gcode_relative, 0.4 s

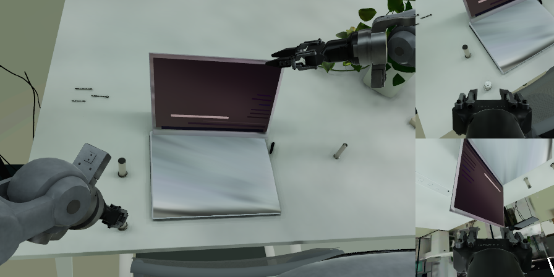R 633 -113 304, 35 77 -53, -83 52 21, 50. L 335 252 133, 35 -21 -91, -50 -87 0, 51. Camera -3 197 847, 58 -18 -79, -10 -98 15

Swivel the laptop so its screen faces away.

T1 G91 G1 X8.3 Y11.5 Z-1.4 A-12.8 B-1.4 C11.0 S50.4
T2 G91 G1 X0.0 Y0.0 Z0.0 A0.0 B0.0 C0.0 S51.2
